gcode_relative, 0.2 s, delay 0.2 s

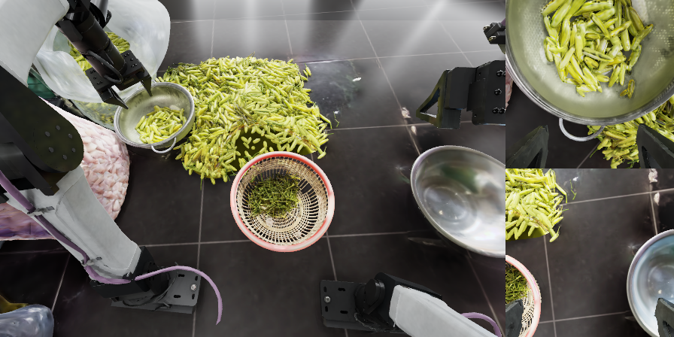R 272 -276 317, 48 1 -88, 0 -100 -1, 90. L 403 325 192, 8 2 -100, 65 -76 3, 59. Camera 48 -2 562, 43 6 -90, 7 -100 -4

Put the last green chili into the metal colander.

T2 G91 G1 X-0.3 Y-0.1 Z-1.1 A0.0 B0.0 C0.0 S60.1
